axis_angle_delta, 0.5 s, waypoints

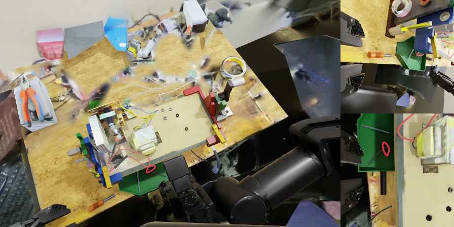R 267 -12 67, 50 8 -86, 16 -99 0, 27. L 228 306 55, 27 -76 -59, -94 -33 0, 31. Camera 157 24 823, 40 -9 -91, -21 -98 0

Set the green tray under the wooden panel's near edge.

right position: 2.9 0.3 -4.7; gripper: 2.6
left position: 0.0 0.0 0.0; gripper: 3.1
